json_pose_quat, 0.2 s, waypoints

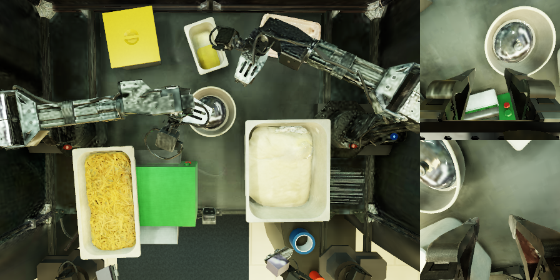R 170 -112 149, -20 8 -98, 86 -46 -21, 38. L 62 69 194, 2 1 -100, -33 -95 -2, 44. Camera 0 -1 871, -5 0 -100, 0 -100 0
{"right": {"position": [0.170, -0.112, 0.149], "rotation": [0.087, -0.853, -0.511, 0.064], "gripper": 0.038}, "left": {"position": [0.062, 0.069, 0.194], "rotation": [0.008, -0.986, 0.166, -0.011], "gripper": 0.044}}

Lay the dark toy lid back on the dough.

{"done": true}
